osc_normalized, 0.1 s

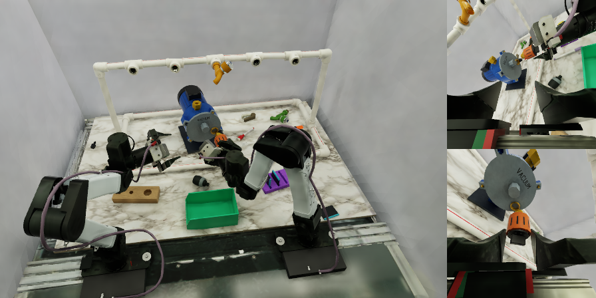R 356 -78 138, 97 22 3, 12 -62 78, 53. L 300 109 209, 42 -91 -4, -71 -30 -63, 79. Camera -425 22 886, 71 -9 -70, -12 -99 0

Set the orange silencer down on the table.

[-0.006, 0.015, 0.005, 0.053, 0.044, 0.011, 0.73, 0.033, 0.003, -0.076, 0.028, -0.041, -0.028, -0.80]
